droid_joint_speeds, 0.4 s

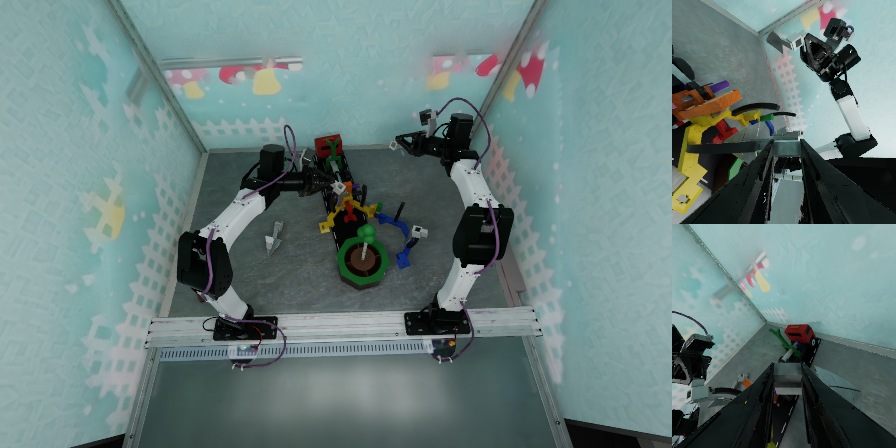R joints -5 110 95 -12 -56 7, 523 -209 282, 57 78 -25, 63 -62 -48, 26. L joints -20 97 78 -11 57 -45, 375 22 261, 16 -95 -27, -27 -31 91, 25. Camera -148 6 953, 48 0 -88, -2 -100 -1

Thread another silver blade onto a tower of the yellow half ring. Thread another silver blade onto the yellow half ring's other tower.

[0.00, 0.00, -0.01, 0.01, 0.00, 0.00, 1.00, 0.01, 0.02, 0.01, -0.01, 0.03, 0.00, 1.00]
